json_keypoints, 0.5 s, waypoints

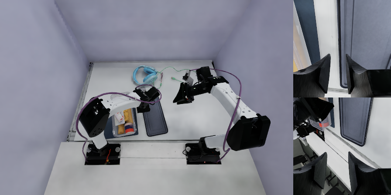R 240 -140 202, 12 74 -66, 10 -68 -73, 38. L 245 65 67, 38 10 -92, 19 -98 -2, 26. Camera -114 37 846, 51 0 -86, 0 -100 0
{"right": {"points": [225.2, -228.1, 282.2, 237.0, -119.9, 223.8, 243.1, -159.3, 181.2]}, "left": {"points": [198.7, 53.7, 176.7, 249.1, 42.3, 66.0, 240.5, 87.9, 67.1]}}

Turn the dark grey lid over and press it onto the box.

{"right": {"points": [225.6, -234.6, 271.7, 239.0, -118.6, 231.4, 243.3, -150.6, 182.8]}, "left": {"points": [211.9, 54.4, 143.1, 250.6, 40.4, 28.0, 241.7, 86.3, 28.9]}}
